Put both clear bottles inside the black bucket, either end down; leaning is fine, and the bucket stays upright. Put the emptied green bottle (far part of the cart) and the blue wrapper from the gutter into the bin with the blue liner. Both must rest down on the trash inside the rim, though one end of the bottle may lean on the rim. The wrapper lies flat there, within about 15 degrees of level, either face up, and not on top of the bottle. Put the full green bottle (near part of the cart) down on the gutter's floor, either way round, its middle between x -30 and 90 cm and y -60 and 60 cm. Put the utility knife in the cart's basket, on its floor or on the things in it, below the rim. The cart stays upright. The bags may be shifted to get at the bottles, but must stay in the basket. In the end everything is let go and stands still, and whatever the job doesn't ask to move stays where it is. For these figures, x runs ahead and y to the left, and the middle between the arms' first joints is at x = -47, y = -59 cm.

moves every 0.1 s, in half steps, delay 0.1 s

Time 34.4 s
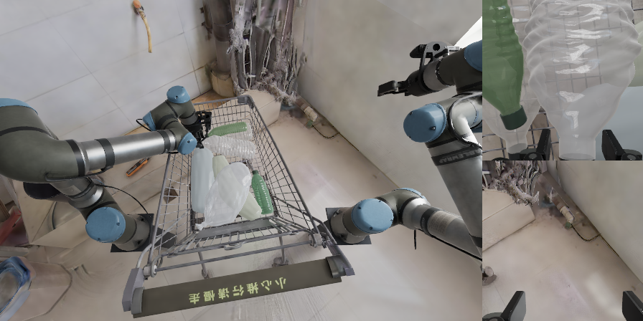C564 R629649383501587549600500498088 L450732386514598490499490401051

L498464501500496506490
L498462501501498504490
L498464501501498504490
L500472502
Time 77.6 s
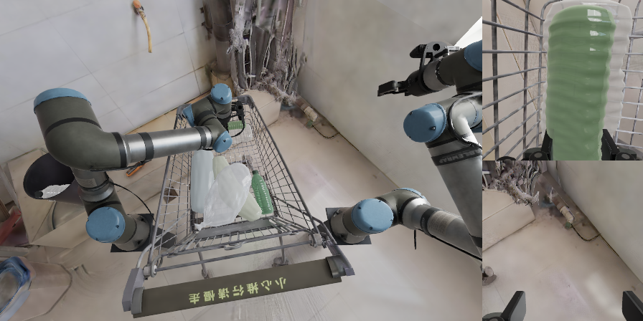C564 R629649383501587549600500498087 L476730406496598517521517404044

L466320495502508490490
L441266487503510488490
L431276478502510490490
L444340477502508492490
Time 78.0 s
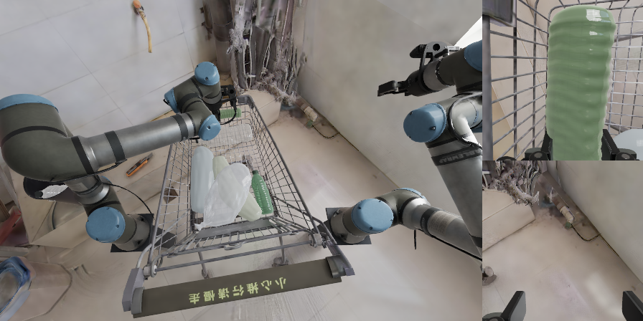C564 R629649383501587549600500498087 L470700405502598518518518403044

L470424488
L493480496
L500500500
hold
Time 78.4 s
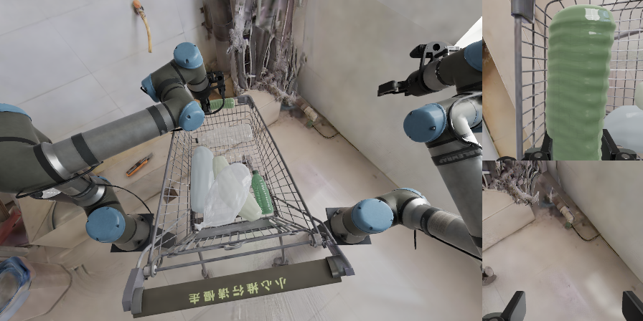C564 R629649383501587549600500498087 L464685402505598519515518403044

hold
L480498507
L422492521501498504490
L336482536502496509490
L253476538503496513490
L191474520502496517490
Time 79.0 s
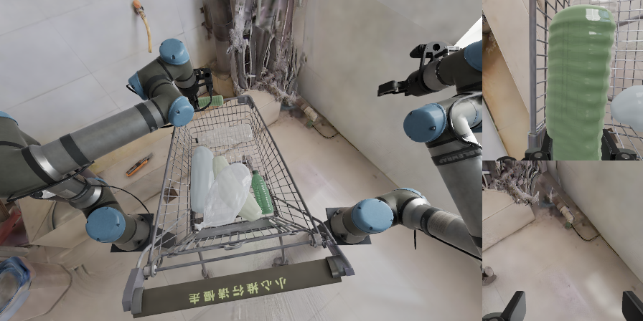C564 R629649383501587549600500498087 L440682407500598520516519403044

L286484505501498513490
L272488479500496515490
L243494448498496516490
L267494450498496514490
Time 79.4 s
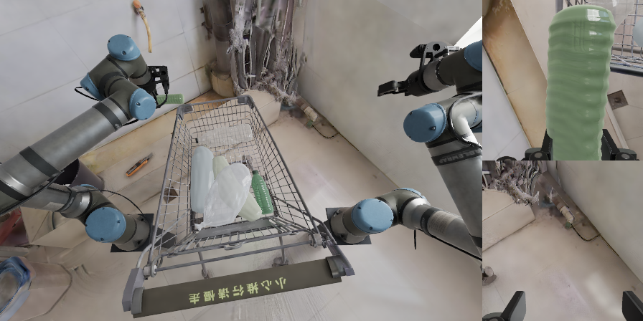C564 R629649383501587549600500498087 L402680406492598520516521404044

L286498424497498514490
L287506398494496515490
L310506406495496513490
L348510401493496511490
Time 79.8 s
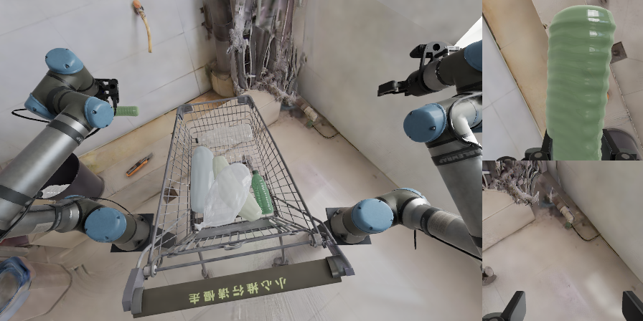C564 R629649383501587549600500498087 L354680389481597517517520404044

L366514395492498508490
L347516374491496510490
L412510417494498507490
L462506461
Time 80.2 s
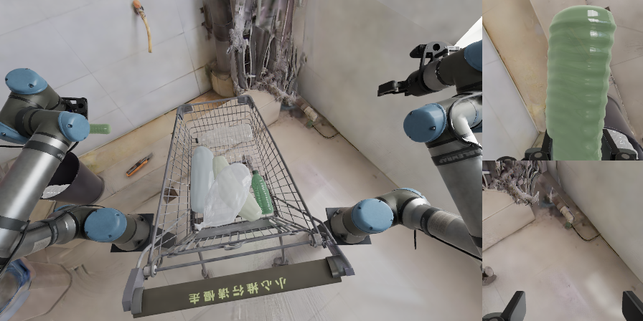C564 R629649383501587549600500498087 L335682373477596513518517403044

L490502489
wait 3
L496502501500498500490
L487502501500490498490
L474502504501476494490
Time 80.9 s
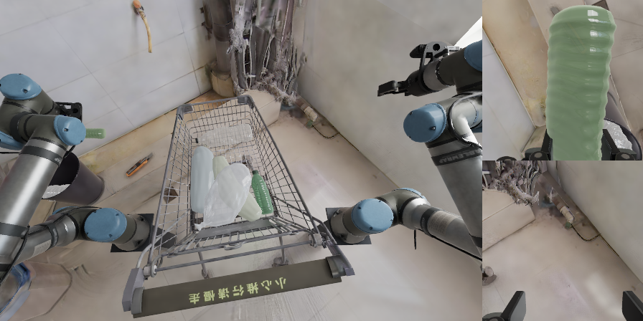C564 R629649383501587549600500498087 L332682370476596512518516403044

L460502504502462492490
L443502506504450491490
L427504504505438489490
L411508502506428485490
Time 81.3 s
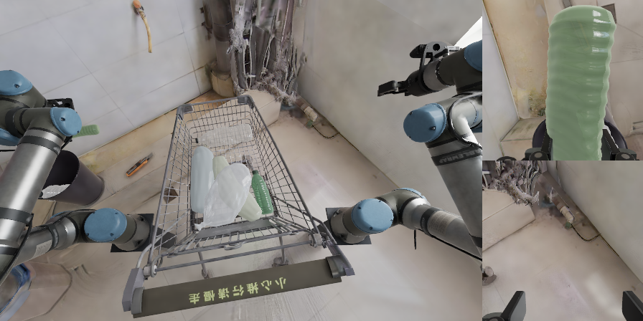C564 R629649383501587549600500498087 L322683370479597507546516413044

L395512498506418485490
L378518491508410484490
L360524481508400484490
L344530466508394484490
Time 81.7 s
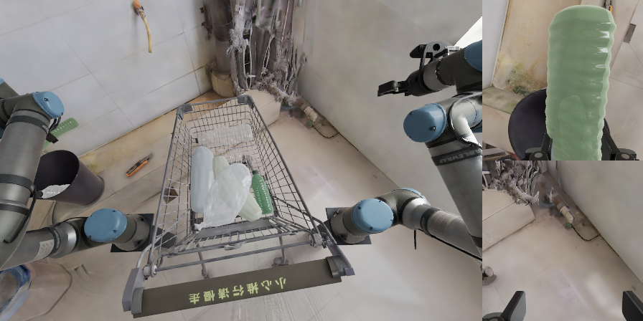C564 R629649383501587549600500498087 L301686369487599501586512451044

L331538450508388484490
L320544431508384484490
L311554406510380484490
L309560383508380484490
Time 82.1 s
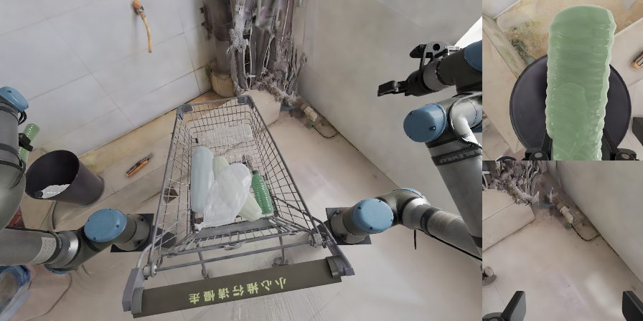C564 R629649383501587549600500498087 L274693359496600500599504512044

L310570356508378484490
L318576333509378482490
L328582309510378484490
L346586289510380484490
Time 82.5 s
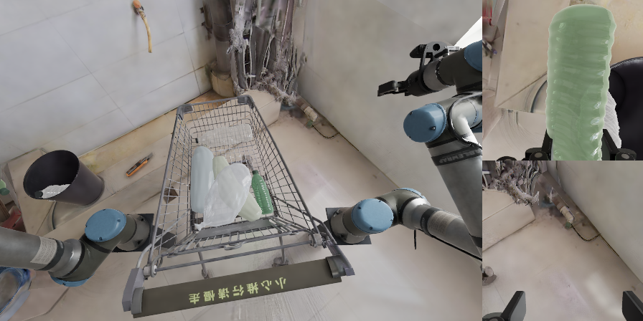C564 R629649383501587549600500498087 L240705333504600505563493577044

L364592273508384484490
L389594265508388484490
L413594261508394484490
L435590262510400484490
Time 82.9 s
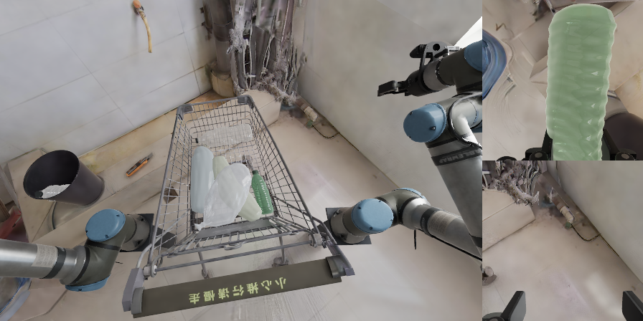C564 R629649383501587549600500498087 L217722292507599515495485599044

L457586272510410486490
L476582289509418488490
L493574312509428488490
L501564337509438490490
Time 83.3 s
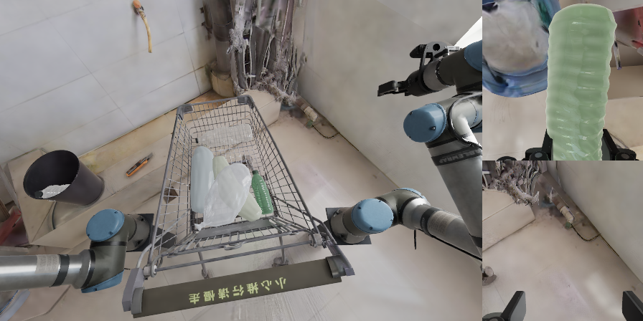C564 R629649383501587549600500498087 L210737252504597524442482580044

L507552368506450491490
L508540403503464495490
L505524441503478497490
L502510476502492499490
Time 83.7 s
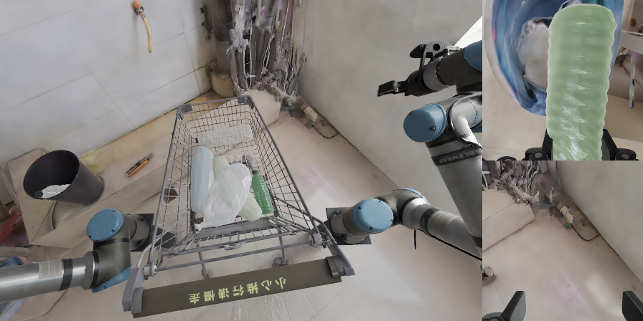C564 R629649383501587549600500498087 L211746229501596529421483558044

L500502494
hold
hold
hold
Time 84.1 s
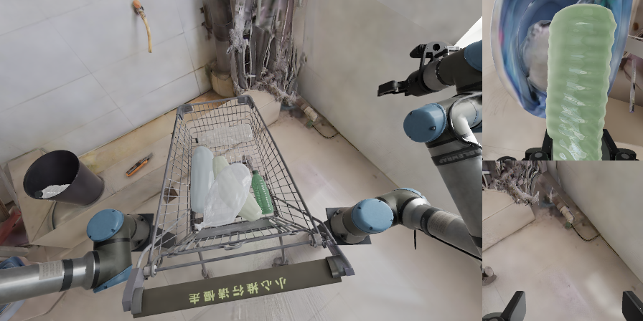C564 R629649383501587549600500498087 L211747227501595530419483557044

L494546499
L490646498
L496736499
L510724502
L511622505
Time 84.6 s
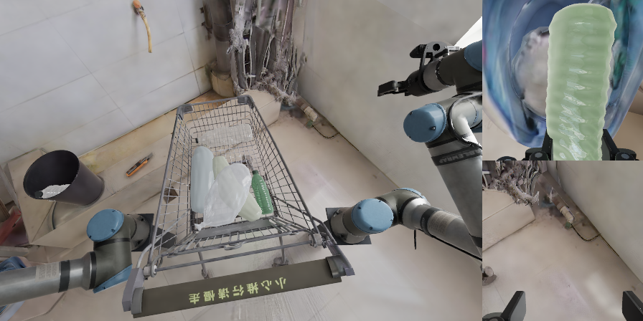C564 R629649383501587549600500498087 L210779227501595530419483557044

L506534501
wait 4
L500512502
L500524502
L500530502
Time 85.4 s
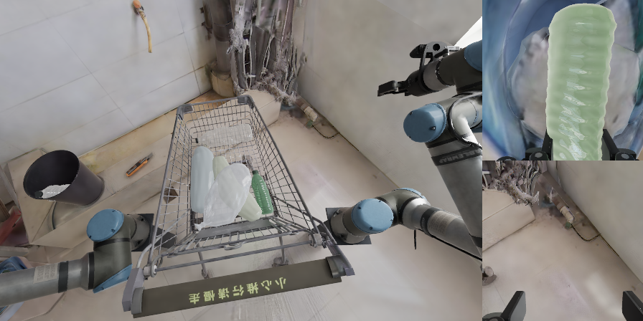C564 R629649383501587549600500498087 L211784227501595530419483557043

L500528502
L500526502
L500518502
L500508500
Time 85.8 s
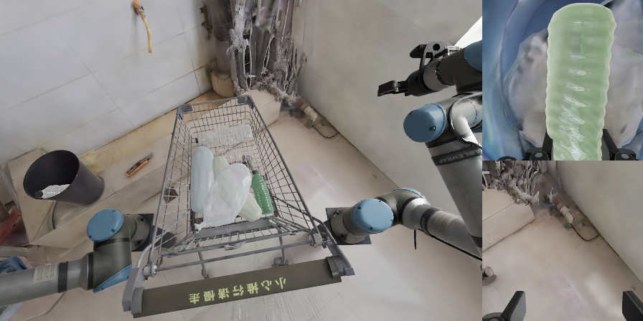C564 R629649383501587549600500498087 L211788227501595530419483557043

L500502500498498500540
L500502500498498500540
L500502500500498500540
L500500502500500500536
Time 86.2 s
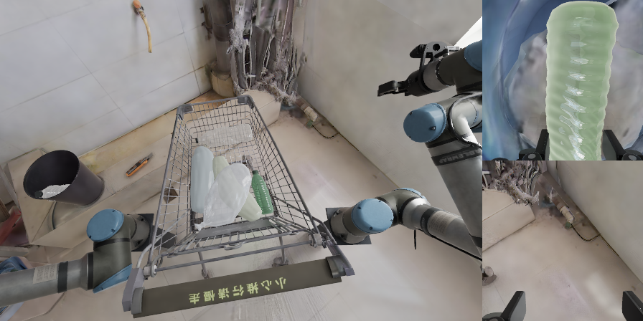C564 R629649383501587549600500498087 L211789227501596529419484556065

L500500502500500500523
L500500500498500500510
hold
hold
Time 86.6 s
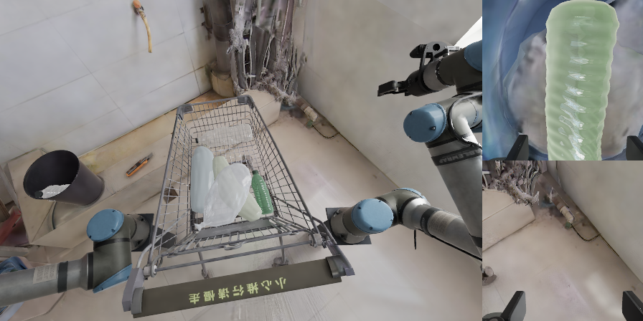C564 R629649383501587549600500498087 L211789227501596529419484556088

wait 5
L500488498
L503476497
L505468497
L505474497
L503474497
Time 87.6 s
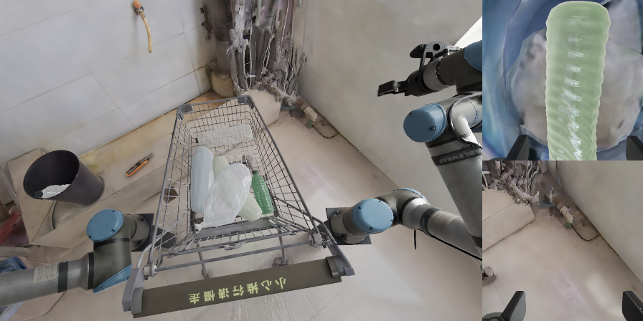C564 R629649383501587549600500498087 L211785227501596529419484556088

L503472497
L503468495
L505468497
L503472497
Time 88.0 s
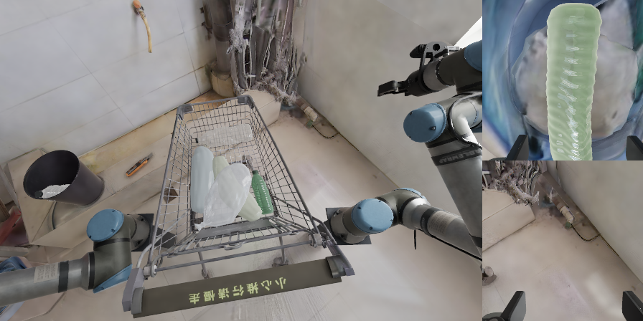C564 R629649383501587549600500498087 L212779227501596529419484556088

L503470497502500500468
L503470497502500500468
L503464497500500502469
L500464498500500500486
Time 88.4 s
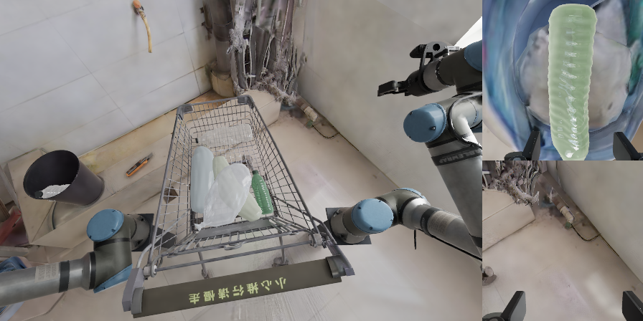C564 R629649383501587549600500498087 L212774226501596529419483556056

L503470497
L500484500
L500492498
hold
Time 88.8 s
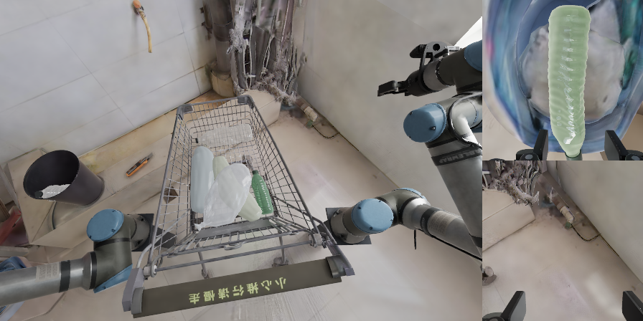C564 R629649383501587549600500498087 L213770226501596529419484556055

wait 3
L498496510500504500500
L492482537498510501500
L487462581498522501500
L484438626496532501500
L488420668496544499500
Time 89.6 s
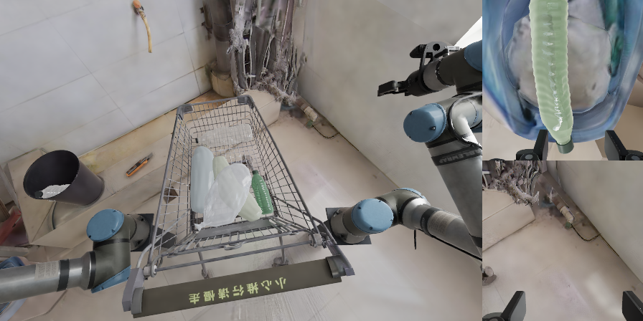C564 R629649383501587549600500498087 L211764238504596528426484565055

L498404702494552500500
L515394729494560500500
L539382750491568502500
L567376763491574502500
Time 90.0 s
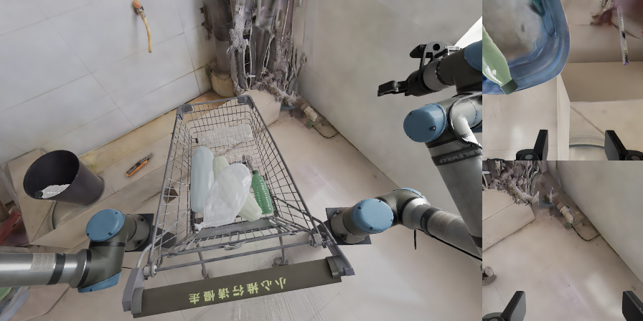C564 R629649383501587549600500498087 L212746277512597521453487587055

L597372765491580502500
L570418669496552501500
L589418659496554501500
L617412664496562501500
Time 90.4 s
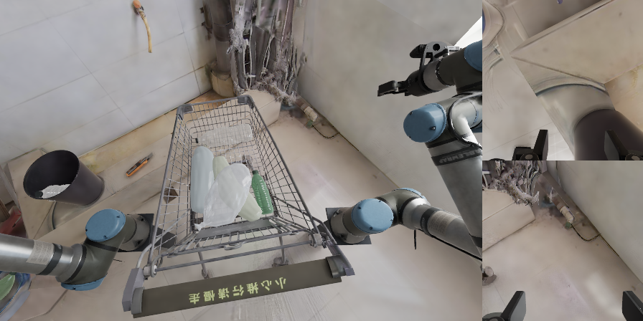C564 R629649383501587549600500498087 L226728313518598512489490599055

L608420650496556501500
L617422629495556503500
L641420625493562502500
L703392660493586504500
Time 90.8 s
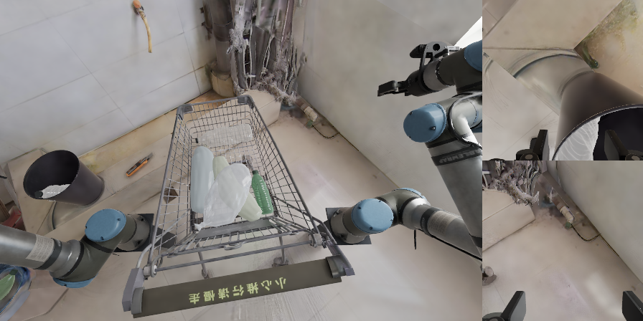C564 R629649383501587549600500498087 L245714337519598503523493597055

L701402624493582502500
L697412594493578502500
L681424565493574502500
L667434543495568505500
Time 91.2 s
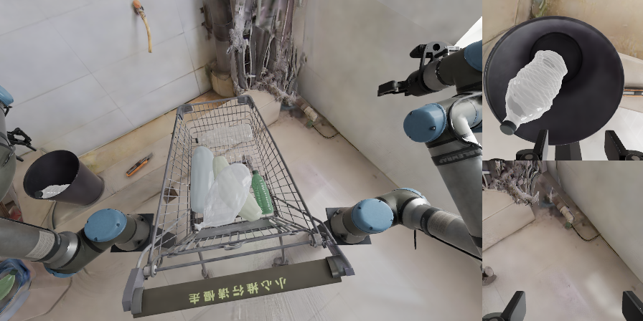C564 R629649383501587549600500498087 L285695361515598488572498570055

L643446522495560503500
L621456511497552503500
L593468501498542501500
L569476497498532501500
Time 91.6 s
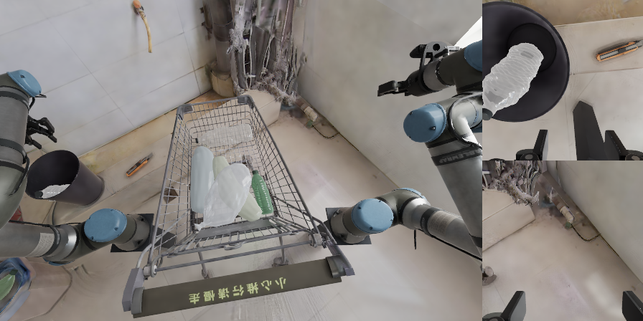C564 R629649383501587549600500498087 L309686364507598482591501541055

L540486496498518501500
L519494499498508501500
hold
hold
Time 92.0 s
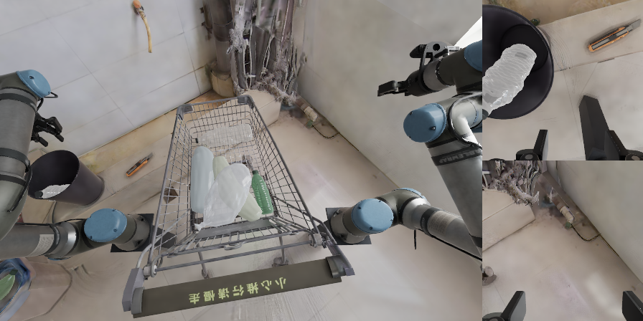C564 R629649383501587549600500498087 L314684363505598480594502534055

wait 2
L502500507500504500500
L514500524500510500500
L535500550500522500500
L559500577500534502500
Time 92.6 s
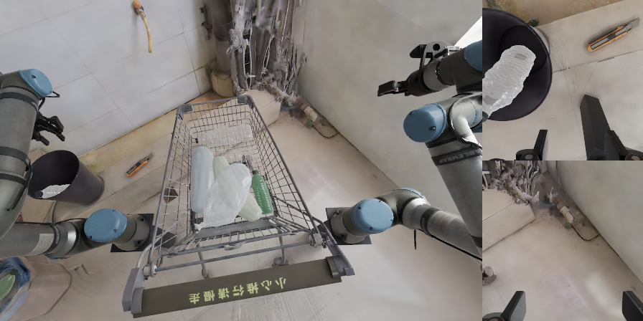C564 R629649383501587549600500498087 L316684367504598480596502529055

L582500598497546503500
L607500612497554503500
L634502621497562503500
L665504623497568503500
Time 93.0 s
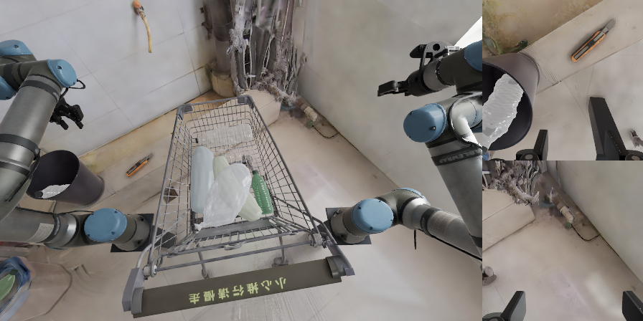C564 R629649383501587549600500498087 L331684383497598479600504502055

L692506620497574505500
L716508607497576505500
L735510589497578505500
L751512569497578505500
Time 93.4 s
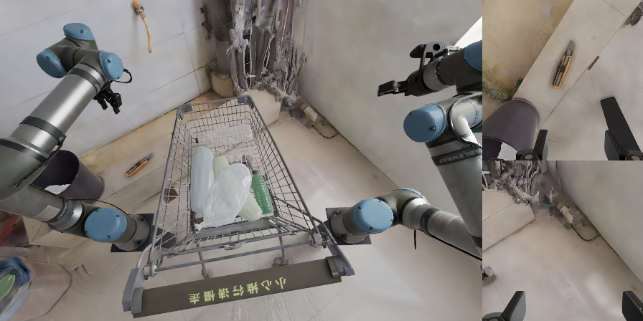C564 R629649383501587549600500498087 L371685406483597482588506452055

L761512545497578505500
L762514518497576505500
L754516493499572506500
L738518474499566506500
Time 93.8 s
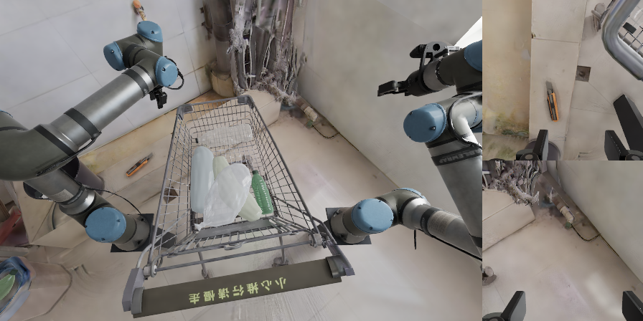C564 R629649383501587549600500498087 L418688411473596491556508417055

L717516461499560506500
L688514451499552506500
L654512449499544504500
L612510457500532502500
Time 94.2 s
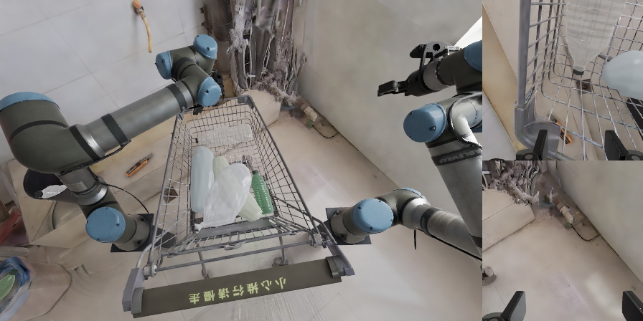C564 R629649383501587549600500498087 L450690404469595499527508404055

L567506474500520502500
L530504489500508502500
L507502498
hold
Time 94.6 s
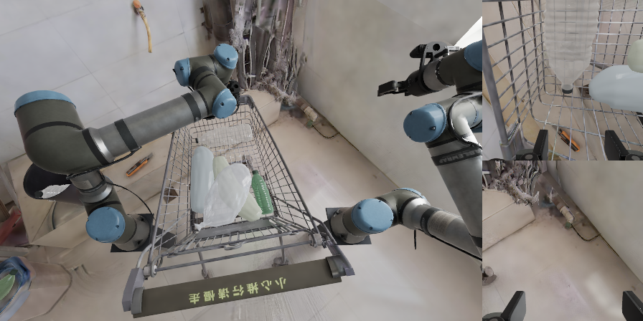C564 R629649383501587549600500498087 L462691400468595503516508402055

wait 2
L498516501502500500500
L494554509504498501500
L483608516509498504500
L470652519511496507500
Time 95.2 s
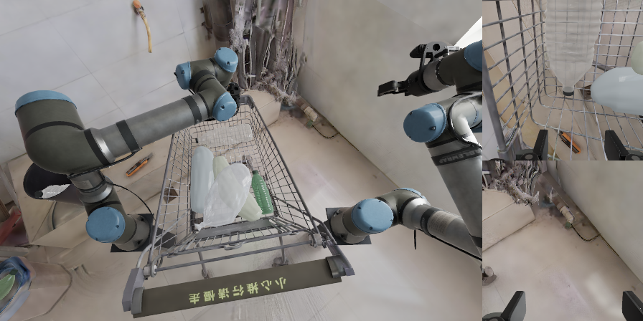C564 R629649383501587549600500498087 L461697401467594504516510402055

L451678514512494509500
L438678507512494509500
L430662499512494509500
L436628494511496507500
